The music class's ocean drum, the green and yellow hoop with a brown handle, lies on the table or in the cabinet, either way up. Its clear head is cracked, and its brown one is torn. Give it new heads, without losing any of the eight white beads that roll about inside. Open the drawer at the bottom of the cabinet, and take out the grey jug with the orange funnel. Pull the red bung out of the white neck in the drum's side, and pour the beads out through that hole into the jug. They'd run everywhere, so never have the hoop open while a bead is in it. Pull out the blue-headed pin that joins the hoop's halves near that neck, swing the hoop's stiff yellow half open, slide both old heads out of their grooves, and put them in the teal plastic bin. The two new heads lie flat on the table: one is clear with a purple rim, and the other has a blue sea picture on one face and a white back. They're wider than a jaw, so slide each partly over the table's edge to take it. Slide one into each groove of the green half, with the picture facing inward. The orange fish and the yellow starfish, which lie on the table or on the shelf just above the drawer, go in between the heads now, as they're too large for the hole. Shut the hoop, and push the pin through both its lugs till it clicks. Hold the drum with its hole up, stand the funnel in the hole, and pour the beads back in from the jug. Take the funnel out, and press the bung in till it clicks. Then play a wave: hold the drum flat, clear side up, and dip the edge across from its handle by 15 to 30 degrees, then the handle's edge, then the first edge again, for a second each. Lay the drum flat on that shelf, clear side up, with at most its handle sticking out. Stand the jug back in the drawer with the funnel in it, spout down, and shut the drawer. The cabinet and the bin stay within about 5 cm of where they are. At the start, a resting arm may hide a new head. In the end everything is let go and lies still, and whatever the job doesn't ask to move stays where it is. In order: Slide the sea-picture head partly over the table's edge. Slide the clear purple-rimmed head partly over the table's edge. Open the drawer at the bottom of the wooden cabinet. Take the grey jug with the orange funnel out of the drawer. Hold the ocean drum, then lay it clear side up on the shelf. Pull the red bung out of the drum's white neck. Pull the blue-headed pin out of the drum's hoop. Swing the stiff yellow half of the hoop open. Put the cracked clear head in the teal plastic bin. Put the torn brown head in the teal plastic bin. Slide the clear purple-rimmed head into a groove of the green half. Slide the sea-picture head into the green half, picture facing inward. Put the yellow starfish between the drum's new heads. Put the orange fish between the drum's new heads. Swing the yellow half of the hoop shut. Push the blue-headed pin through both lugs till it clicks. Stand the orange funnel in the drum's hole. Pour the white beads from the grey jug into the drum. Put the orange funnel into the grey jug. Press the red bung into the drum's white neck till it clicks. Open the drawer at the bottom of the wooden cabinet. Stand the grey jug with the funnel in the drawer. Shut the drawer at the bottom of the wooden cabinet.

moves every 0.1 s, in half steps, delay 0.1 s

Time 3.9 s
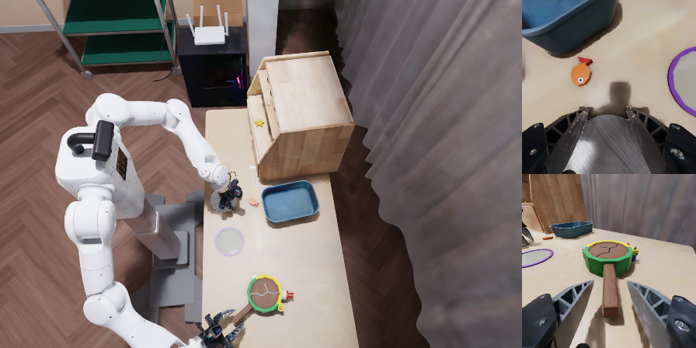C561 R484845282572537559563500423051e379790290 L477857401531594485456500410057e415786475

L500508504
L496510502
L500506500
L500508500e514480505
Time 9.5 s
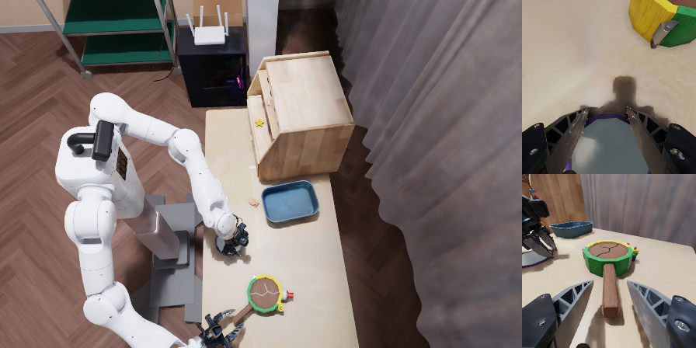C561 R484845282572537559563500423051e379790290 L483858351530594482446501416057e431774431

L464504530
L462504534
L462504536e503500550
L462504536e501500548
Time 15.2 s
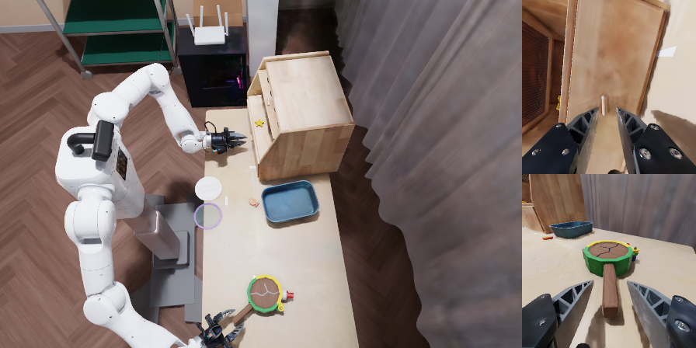C561 R484845282572537559563500423051e379790290 L489837478598517510486597480025e394763506

L516498503
L516498503
L514496501
L514498501
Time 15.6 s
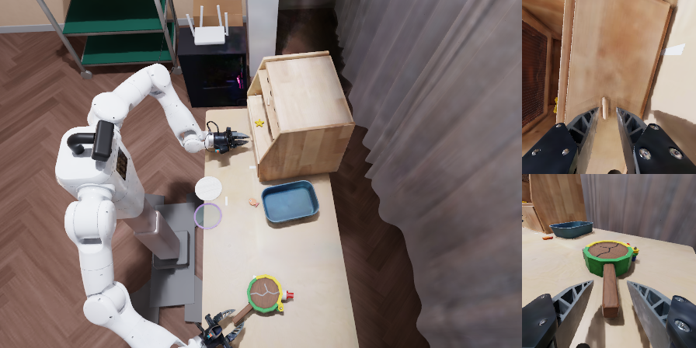C561 R484845282572537559563500423051e379790290 L492837479598517510486597480025e395764505

L516498501
L516498503
L516498503
L516498503
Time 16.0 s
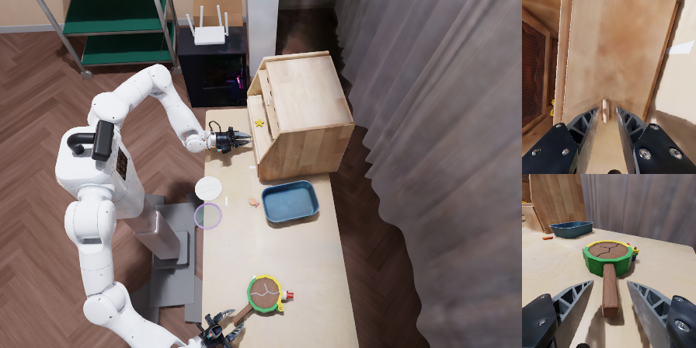C561 R484845282572537559563500423051e379790290 L495838479598517510486597480025e396764505

L514496501
L514496503
L518496503
L500500500
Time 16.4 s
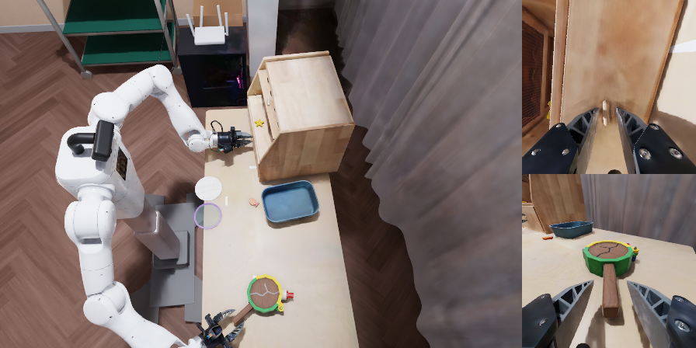C561 R484845282572537559563500423051e379790290 L497838479598517510485597480025e397764504

L500500500
hold
hold
hold
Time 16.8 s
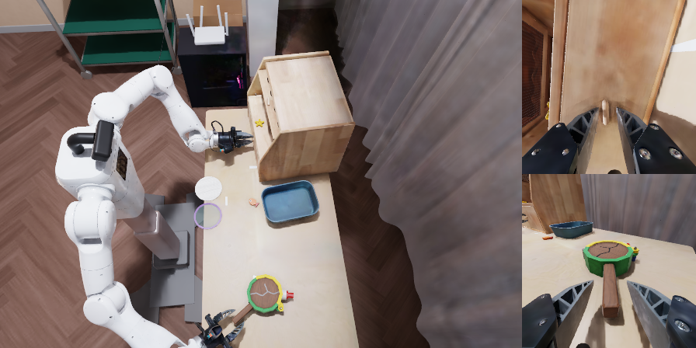C561 R484845282572537559563500423051e379790290 L497838479598516510486597480025e397764504

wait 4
L502496500500500500476
L504494500498500500476
L502500498498500502488
L500502498498500502491
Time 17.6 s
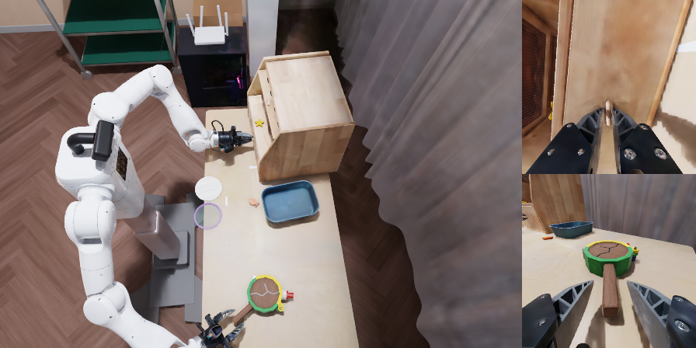C561 R484845282572537559563500423051e379790290 L497836479598516511487597479010e397764504

L488502497498500502491
L476502494500500502491
L450502491
L431502488
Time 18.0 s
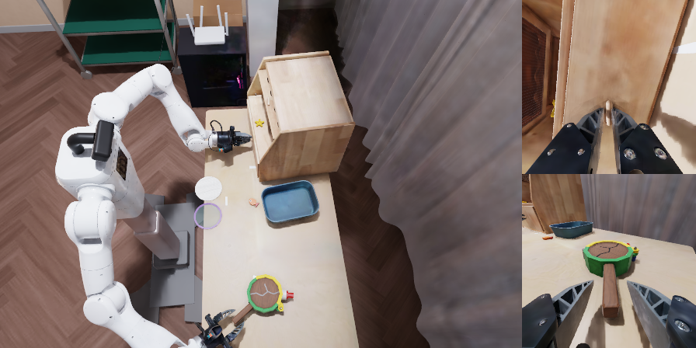C561 R484845282572537559563500423051e379790290 L493836479598516511486597479010e395763506

L423502487
L423502487
L421502487
L421502487
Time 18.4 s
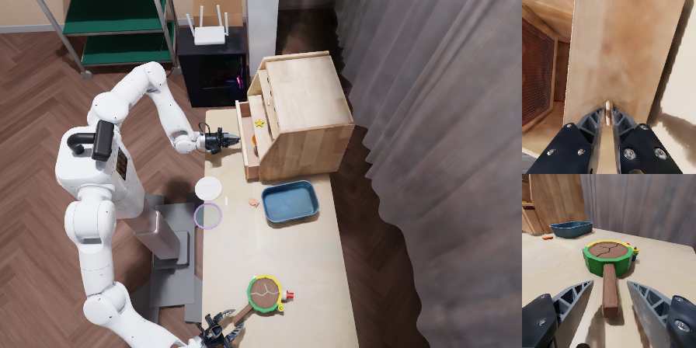C561 R484845282572537559563500423051e379790290 L478836477598516511486597479010e389762508

L421502487
L421502485e459502509
L421502485e457502509
L423502487
